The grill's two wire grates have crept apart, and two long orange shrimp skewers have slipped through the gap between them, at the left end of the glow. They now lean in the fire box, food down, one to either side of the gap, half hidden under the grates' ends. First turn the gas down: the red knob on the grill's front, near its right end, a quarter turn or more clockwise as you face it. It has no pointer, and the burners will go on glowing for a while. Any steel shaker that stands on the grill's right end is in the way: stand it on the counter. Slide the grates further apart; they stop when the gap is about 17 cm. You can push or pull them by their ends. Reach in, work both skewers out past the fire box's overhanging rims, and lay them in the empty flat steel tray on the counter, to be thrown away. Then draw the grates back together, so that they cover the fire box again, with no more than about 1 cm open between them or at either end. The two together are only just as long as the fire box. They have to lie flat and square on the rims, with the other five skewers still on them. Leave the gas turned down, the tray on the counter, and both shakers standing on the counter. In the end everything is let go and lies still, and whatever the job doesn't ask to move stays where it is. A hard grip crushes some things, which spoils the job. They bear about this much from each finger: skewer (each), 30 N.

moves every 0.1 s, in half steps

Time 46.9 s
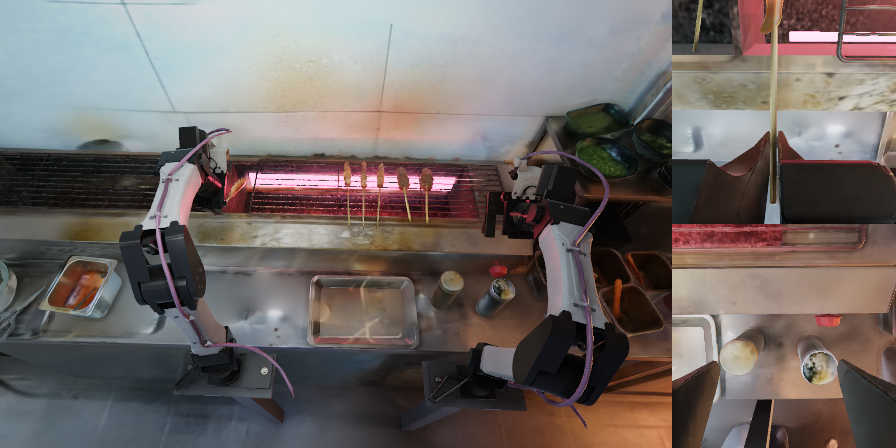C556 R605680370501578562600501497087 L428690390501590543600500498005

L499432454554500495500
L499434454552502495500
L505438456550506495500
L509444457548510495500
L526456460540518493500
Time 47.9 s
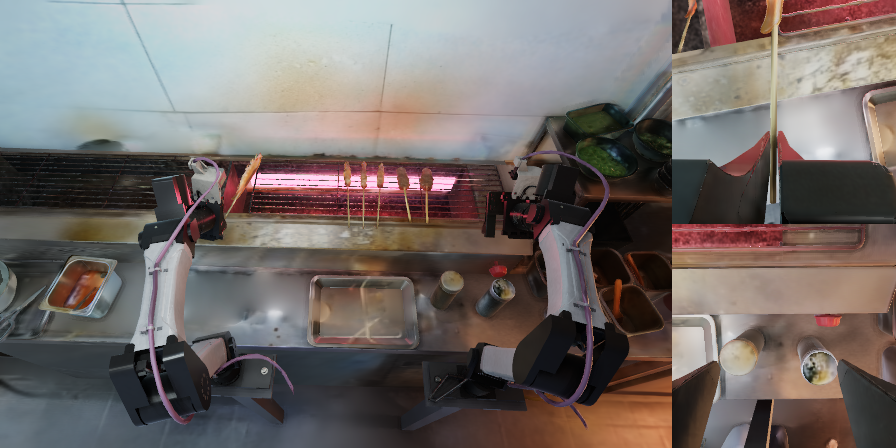C556 R605680370501578562600501497087 L438680373520565573597497476005

L589494474512558495500
L590494472512558495500
L590494472512558495500
L588494472510558495500
L586496470510558493500
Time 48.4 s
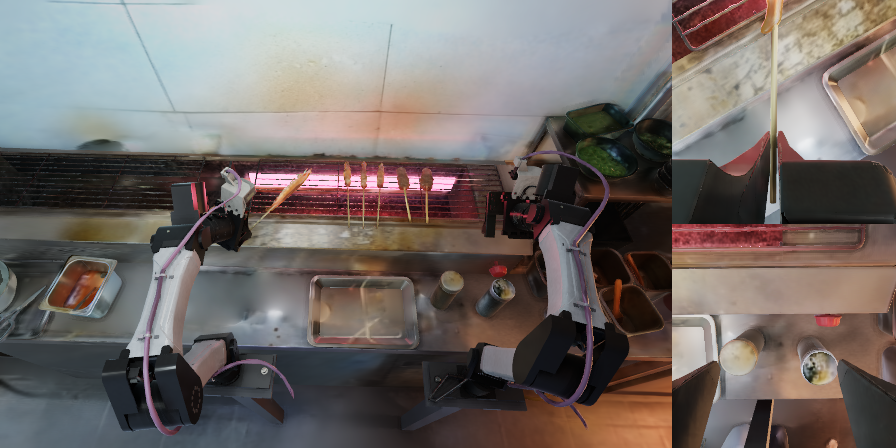C556 R605680370501578562600501497087 L454682367545564562583496444005

L586496470510556493500
L586498468510556493500
L586500468508556494500
L584502469508556494500
L584504469505556492500
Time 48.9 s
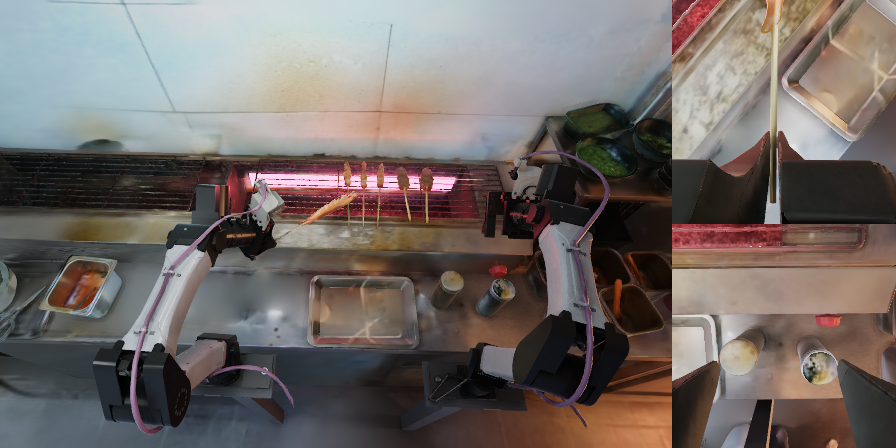C556 R605680370501578562600501497087 L470683362564562544559497419005

L582508469505554492500
L580512469505552492500
L570530471505546492500
L563544476507540492500
L549562481503530492500
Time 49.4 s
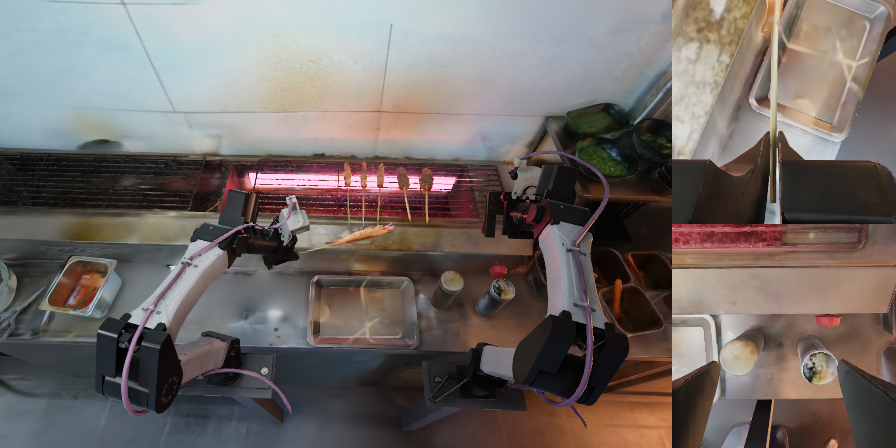C556 R605680370501578562600501497087 L484692357575561525533497406005

L537568484501522492500
L529566486502514494500
L525568486502512494500
L523570488500510494500
L519576487498506494500
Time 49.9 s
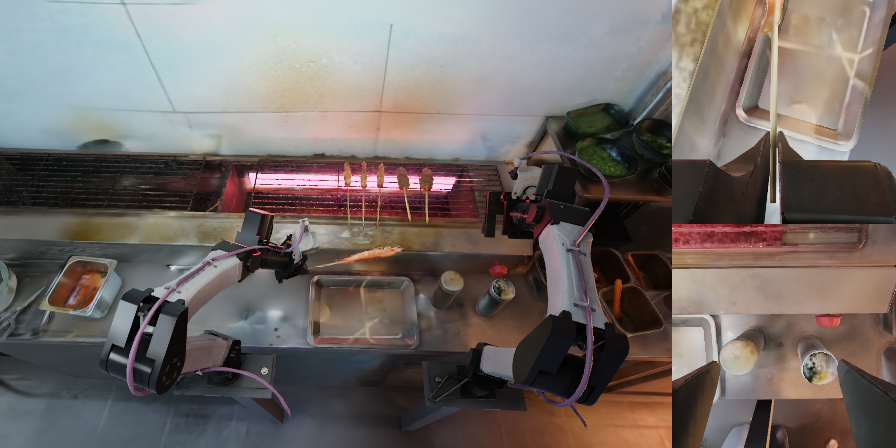C556 R605680370501578562600501497087 L488709355577560520526499403005

L515552487498506494500
L513552487496504496500
L518558495500504494500
L517574491496504496500
L511558485492502499500
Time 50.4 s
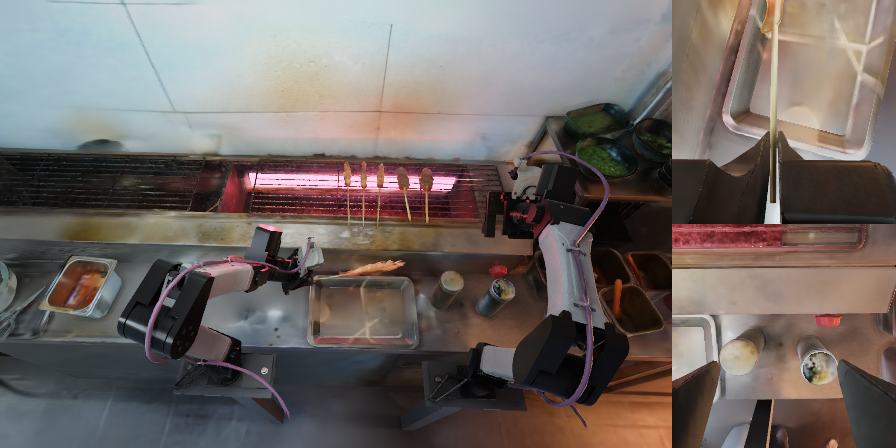C556 R605680370501578562600501497087 L490723354578560517522499403005

L511556487494502498500
L516558495
L515576489496502496500
L509558485492502499500
L511556487492502499500
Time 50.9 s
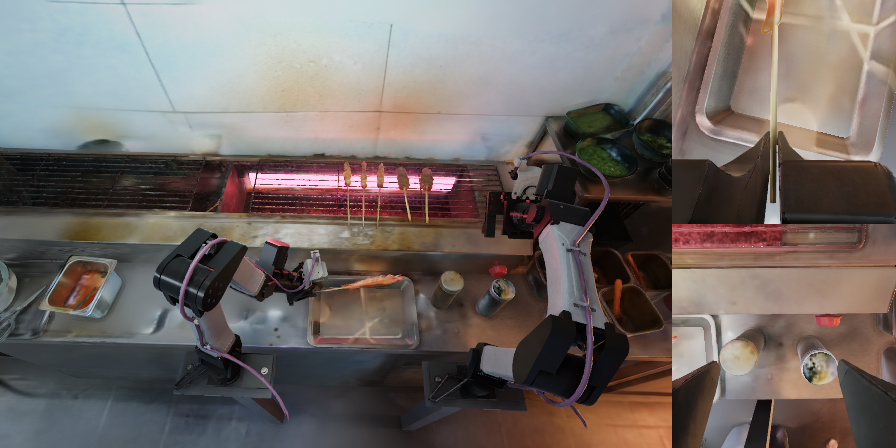C556 R605680370501578562600501497087 L492737352578561516521499402005

L518558495
L515572491496502496500
L509560483492502499500
L507546488494502498500
L512534497
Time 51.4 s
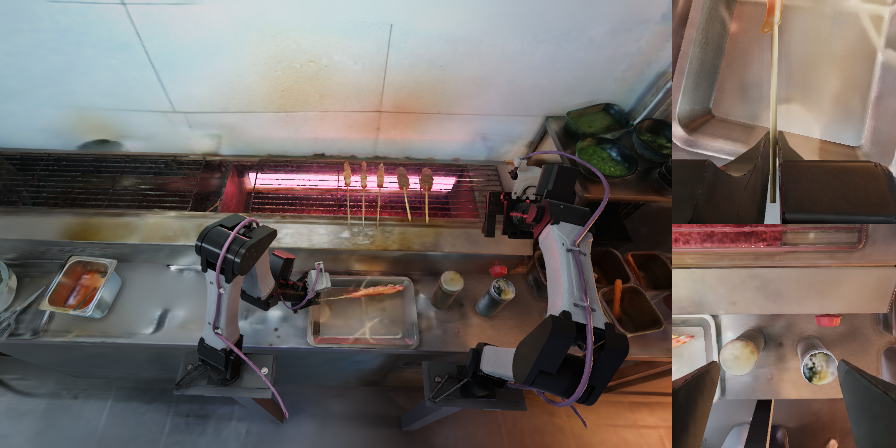C556 R605680370501578562600501497087 L494750351578561514519498402005

L514534497
L514528501
L514520507500500494500
L515514513502500494500
L517510513502500494500
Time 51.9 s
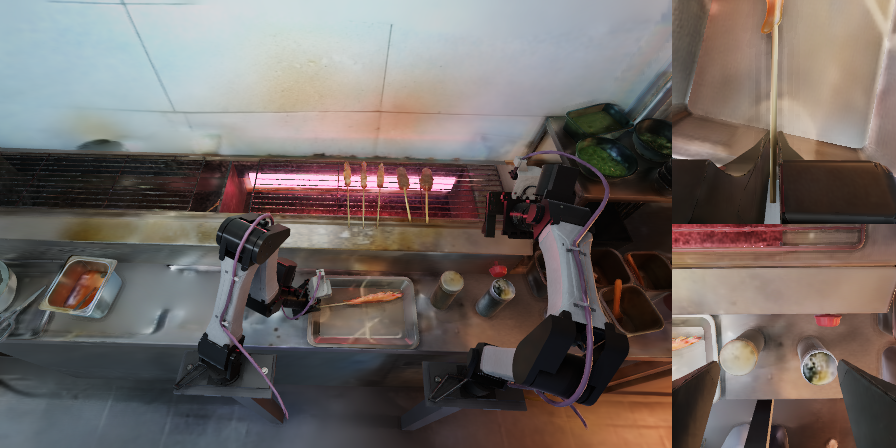C556 R605680370501578562600501497087 L494758349577562513519497402005

L517508511502502494500
L517508511501502492500
L517508513501502492500
L517502511501502492500
L512500507
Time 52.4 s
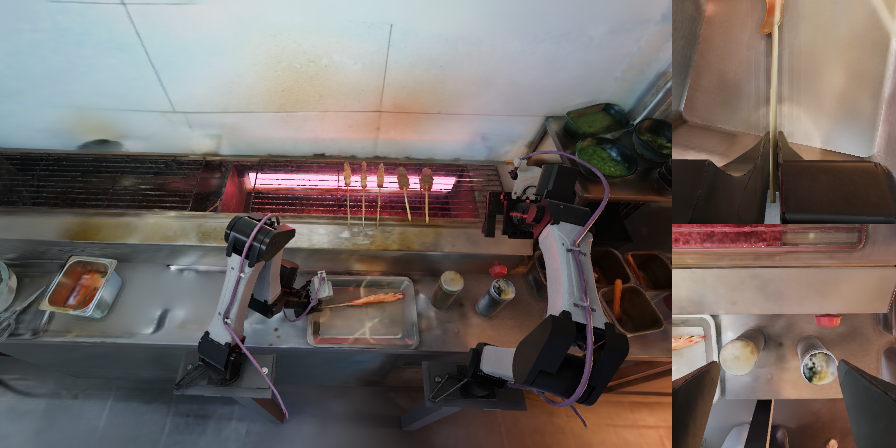C556 R605680370501578562600501497087 L495760350578561513518498402005

L508498505
L508498505
L508498505
L508496505
L506496506
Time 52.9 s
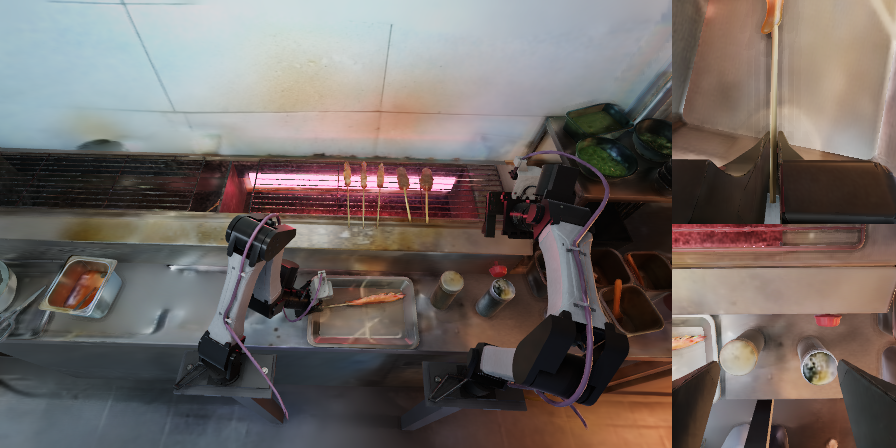C556 R605680370501578562600501497087 L496760350578561513518498402005

L506496506
L506496504
L504496502
L504496502
L502496500
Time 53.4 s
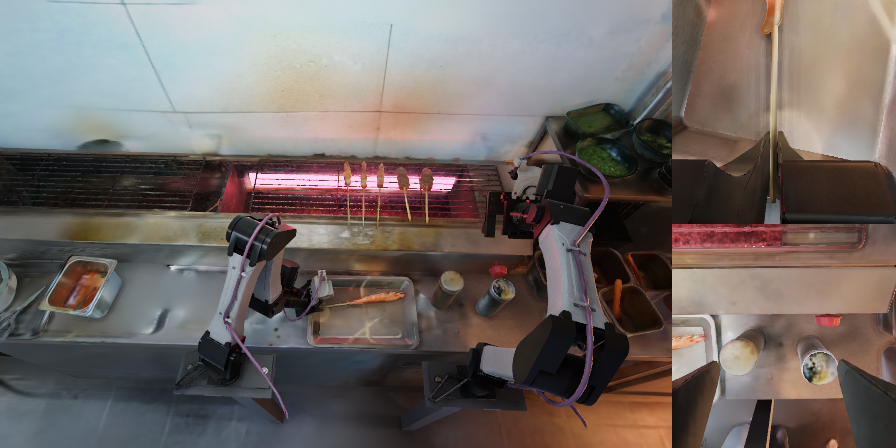C556 R605680370501578562600501497087 L496760350579560513518497402005

hold
hold
hold
hold
L500498502502500502520
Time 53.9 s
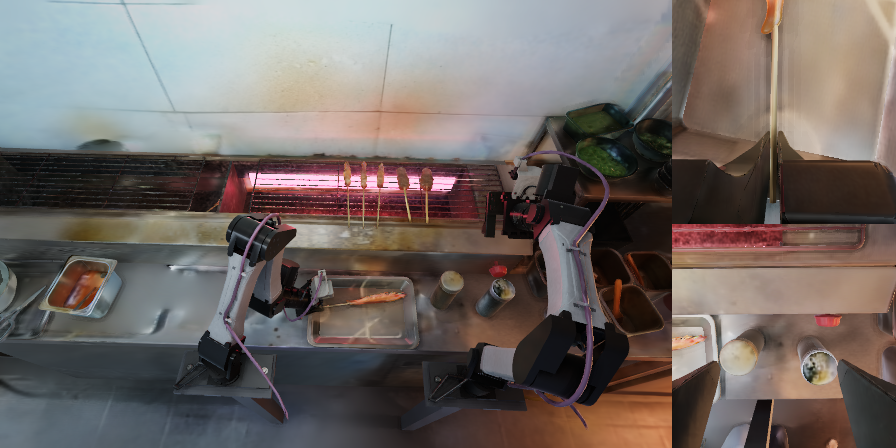C556 R605680370501578562600501497087 L496760350579560512518497402007

L500498502500500502520
L500498502500498500513
hold
hold
hold
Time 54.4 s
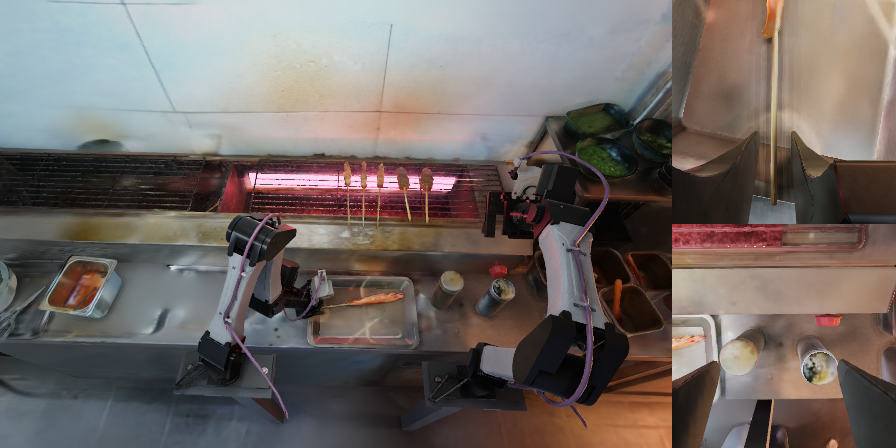C556 R605680370501578562600501497087 L496760350579560512518496402024

L494454502
L490406503
L485370513506496500500
L473366518508492499500
L449380523506480504500
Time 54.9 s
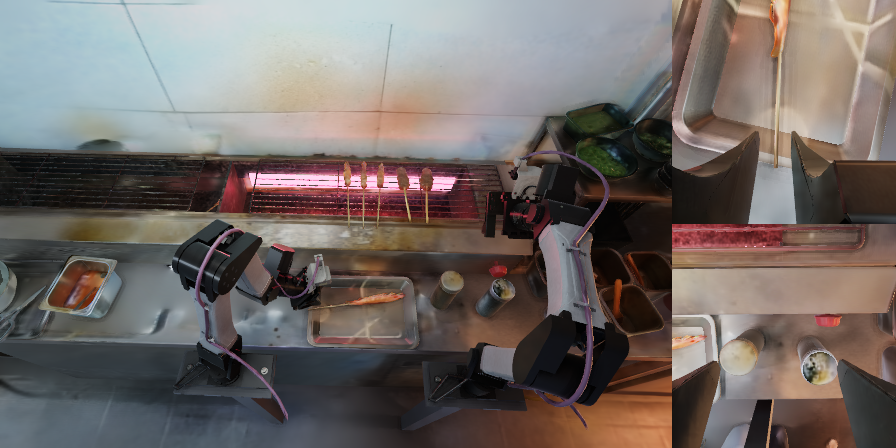C556 R605680370501578562600501497087 L493739351578562513522493403024

L431392524503472508500
L420400531503466512500
L417400543503462514500
L417392557507460514500
L416390560507460516500
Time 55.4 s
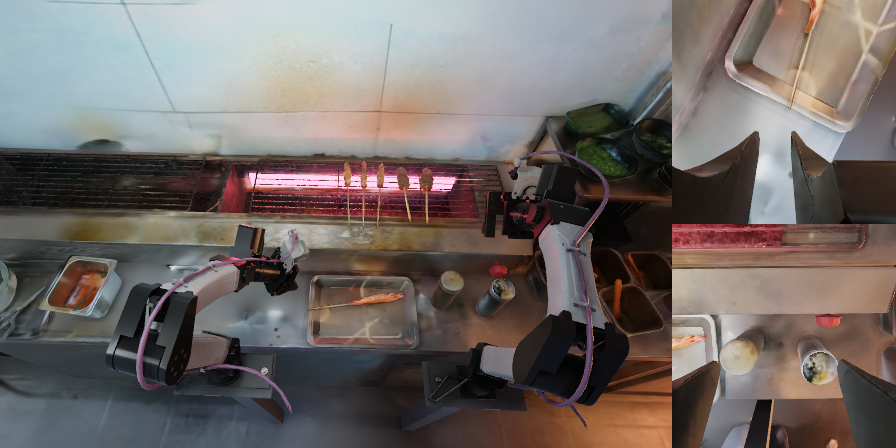C556 R605680370501578562600501497087 L477718354568568527546490412024

L413392554505458516500
L411392552503458518500
L409398550501458518500
L407404550499456518500
L409426550497458516500
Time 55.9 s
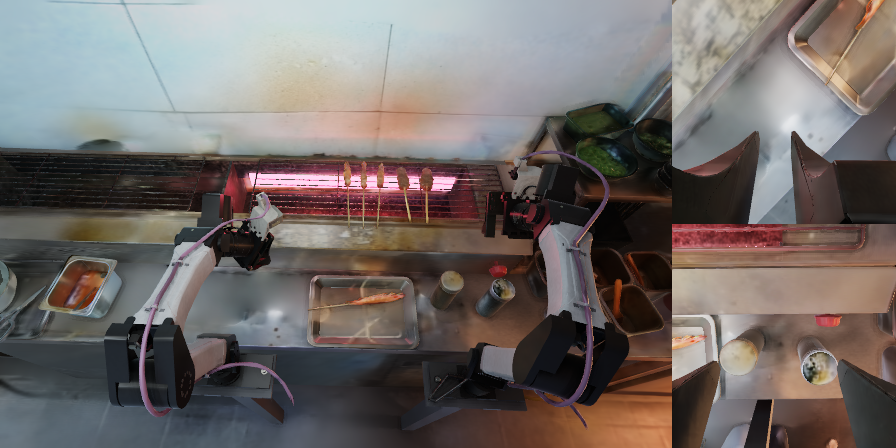C556 R605680370501578562600501497087 L460697362551575542569494428024

L413444550493462514500
L428470541491470513500
L429486543487470513500
L425492545485468511500
L429496543487470511500
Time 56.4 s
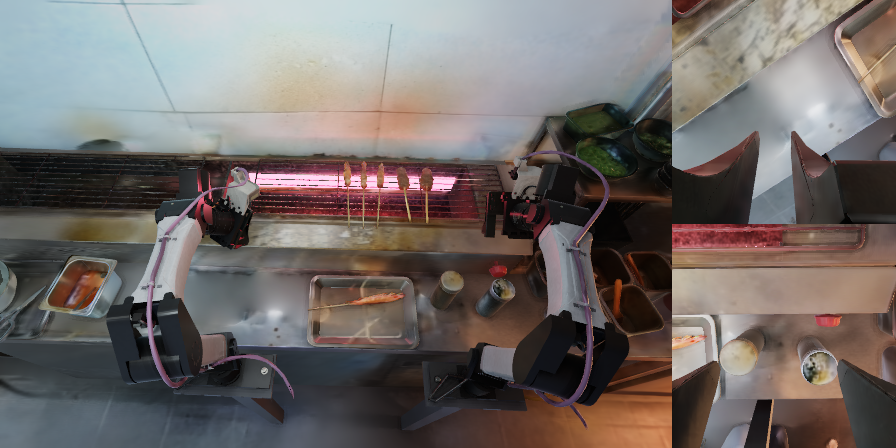C556 R605680370501578562600501497087 L446691371537580547583495444024

L429504545485470511500
L427508547483468511500
L427512547483470509500
L425516545481468509505
L421514547481466509505
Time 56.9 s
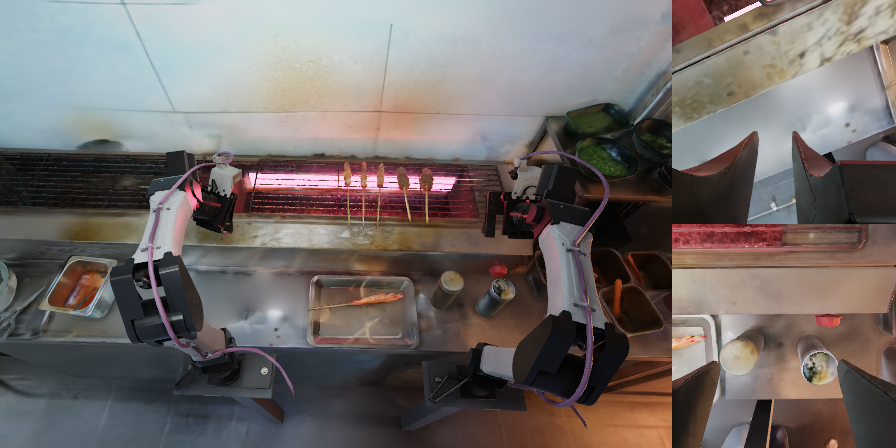C556 R605680370501578562600501497087 L434692380525586544592493460026

L427512545483468509500
L423514545483468511500
L421516545481468511500
L425516545483468511500
L423520543481468509500
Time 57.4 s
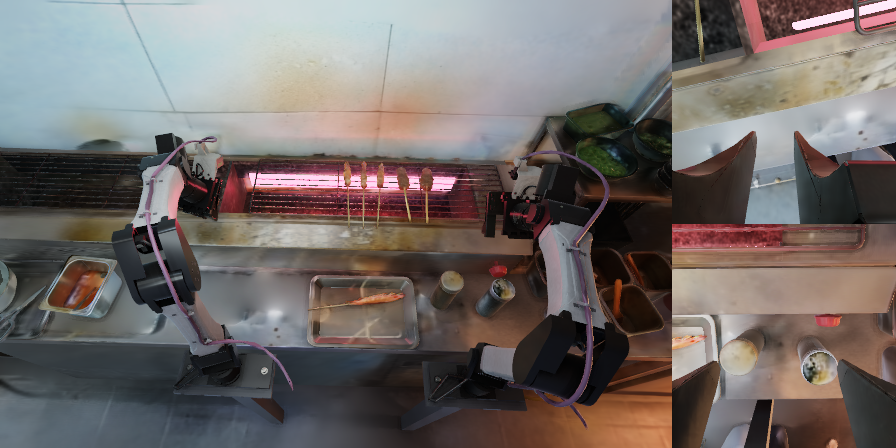C556 R605680370501578562600501497087 L421694390514592538598494479028

L423518543481468509500
L425518543483468511500
L446516526487476509500
L463520522490484507500
L474522526492490505500
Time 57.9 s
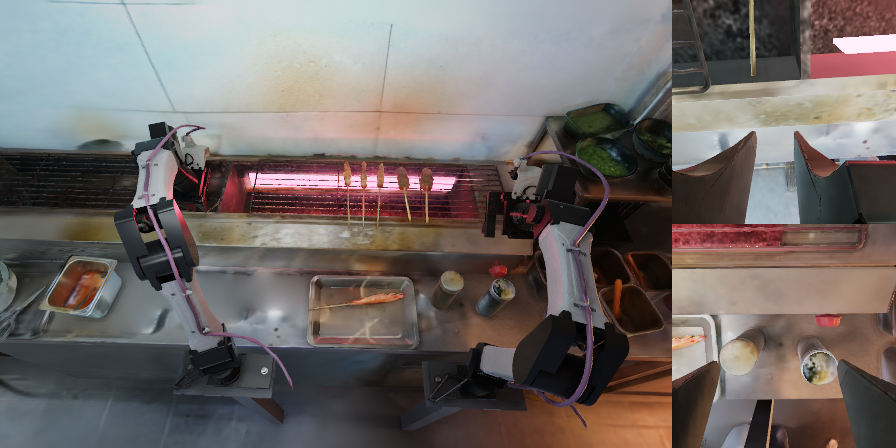C556 R605680370501578562600501497087 L412696398506594533600497492028

L476526530492492505500
L479528523492492505500
L483524519492494505500
L487520517494494504500
L487518517494496504500
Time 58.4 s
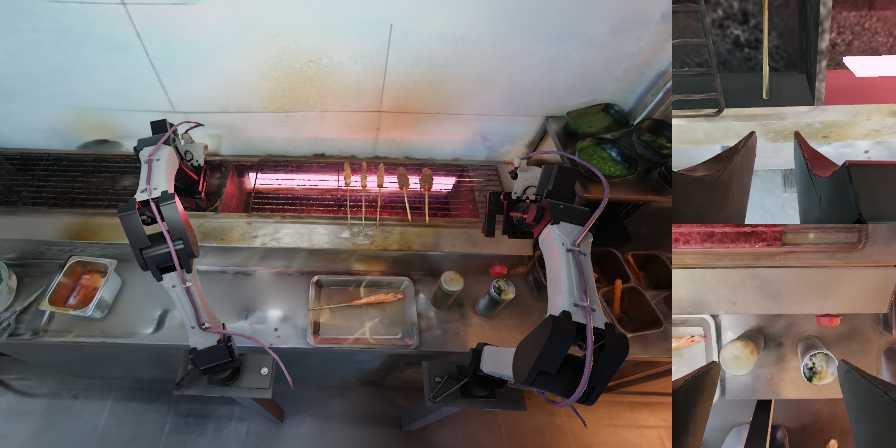C556 R605680370501578562600501497087 L410699402504595532600497496028

L487520515494496502500
L487522517494496502500
L489520513492496503500
L492518506492496503500
L492516503494496504500
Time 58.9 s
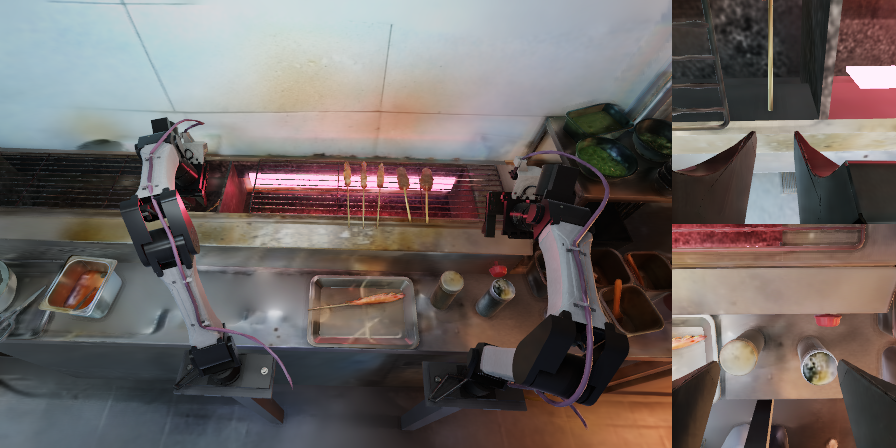C556 R605680370501578562600501497087 L409700405504595531600497497028

L492514501494498504500
L492514501494498504500
L494514500494498504500
L496512500
L498508500
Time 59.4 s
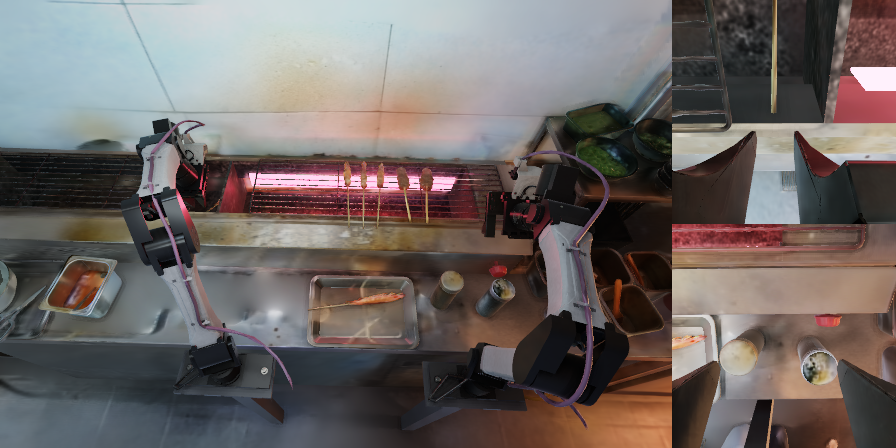C556 R605680370501578562600501497087 L408702405502596529600498498028

hold
hold
hold
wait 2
L501526508
L499550516498502498500
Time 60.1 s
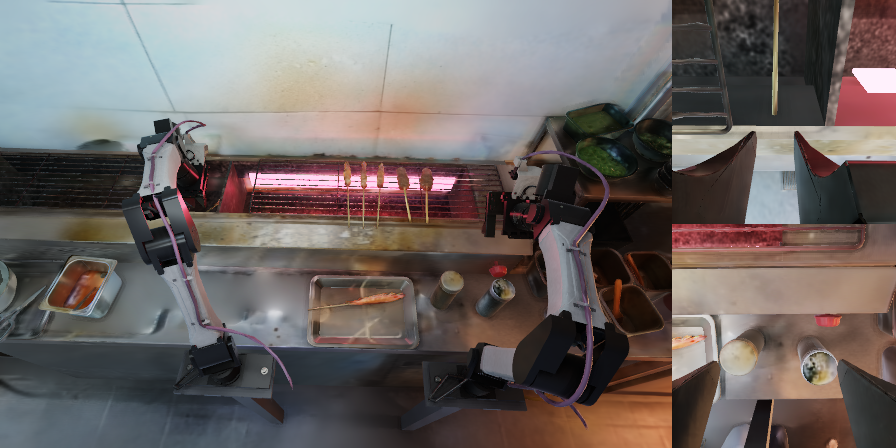C556 R605680370501578562600501497087 L408703406502596529600499498028

L501548514
L503554508494502498500
L501548510
L501550510
L502542500
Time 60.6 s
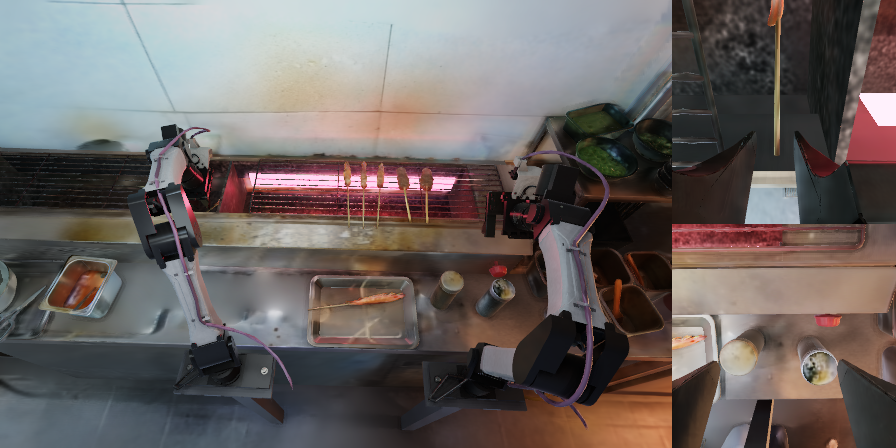C556 R605680370501578562600501497087 L407711410502596529600499497028

L504542494492502499500
L504540494494502498500
L502538498
L502534500
L502532496
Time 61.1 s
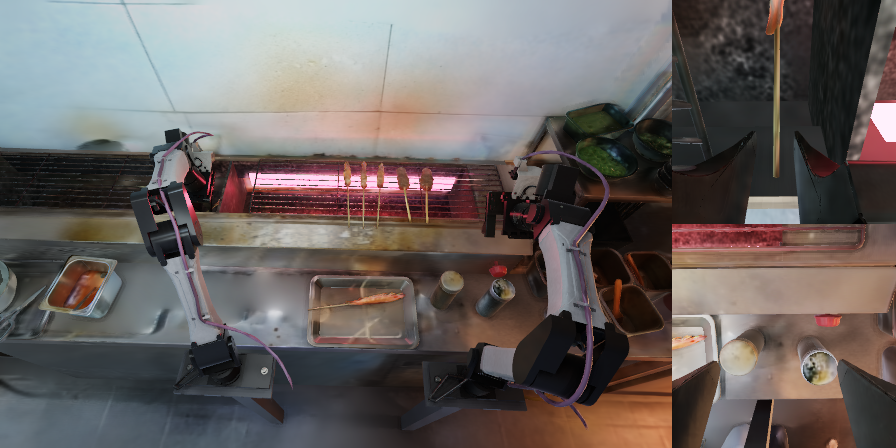C556 R605680370501578562600501497087 L407715411502596528600499497028

L504536494494500498500
L504536494494502498500
L504534494
L502524496
L502516494
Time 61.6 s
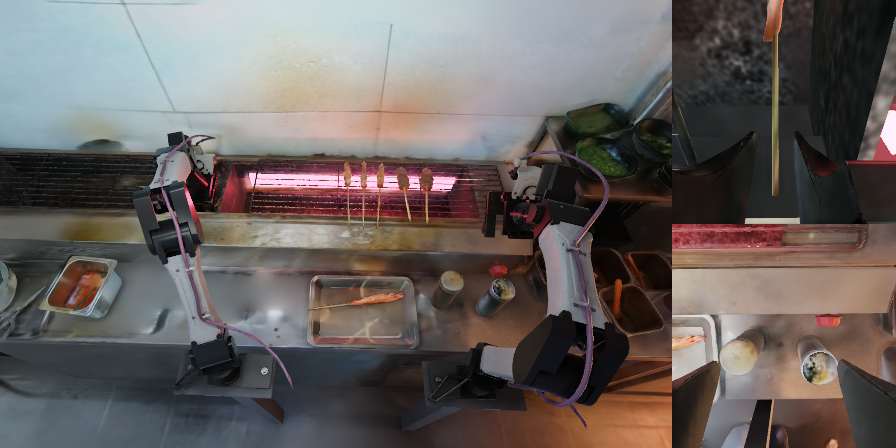C556 R605680370501578562600501497087 L408719411503596527600498497028

L501516492
L501516492
L501516492
L501516492
L501514492
L501510492
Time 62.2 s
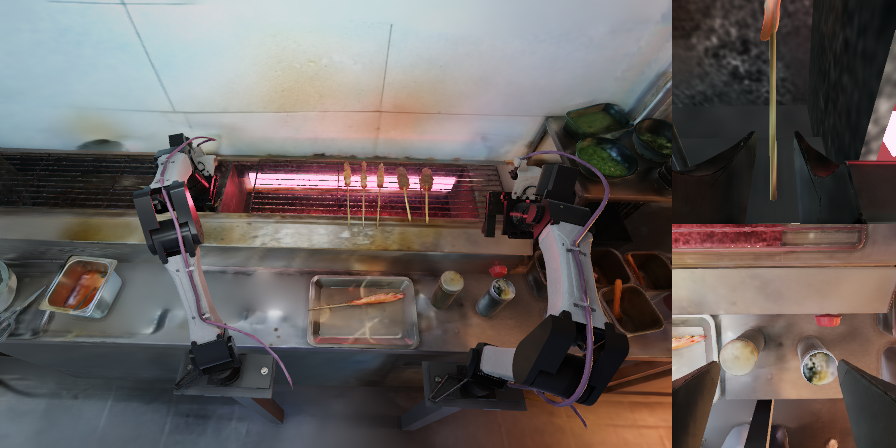C556 R605680370501578562600501497087 L408720411503596526600498497028

L500506496
L498504496
L498504496
L500504496
L500504496498500500494
L502504496498500500494
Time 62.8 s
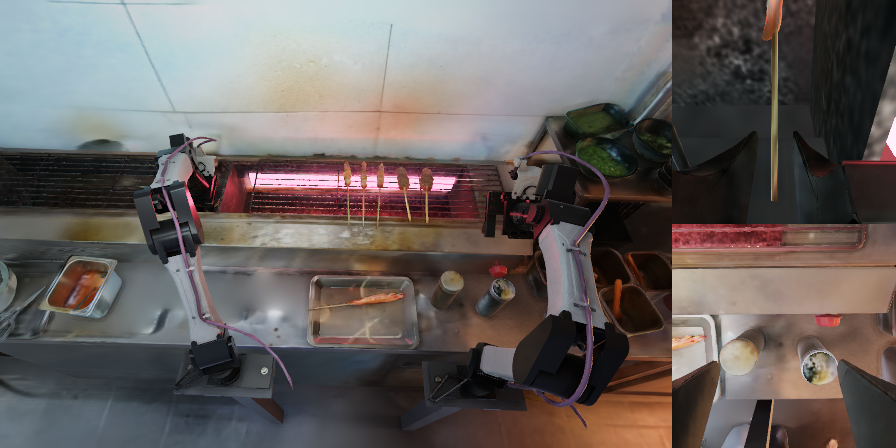C556 R605680370501578562600501497087 L408721411502597526600499497024

L502504498498500498488
L500498502500500498488
L500494504502500500489
L502492506502500500492
L500492506502500500494
